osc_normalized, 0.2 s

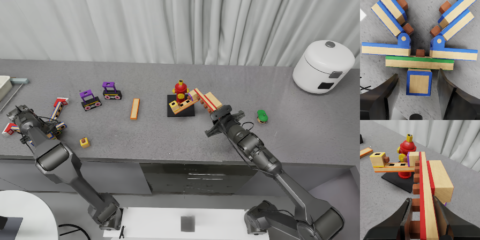R 325 -120 201, 82 35 -46, 48 -85 22, 27. L 293 608 48, 16 14 -98, 69 -73 1, 54. Camera -145 11 870, 55 1 -83, 3 -100 0

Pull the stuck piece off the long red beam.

[0.017, -0.016, 0.023, -0.006, -0.012, 0.009, 1.00, -0.008, -0.009, 0.032, 0.010, -0.028, 0.021, -0.09]
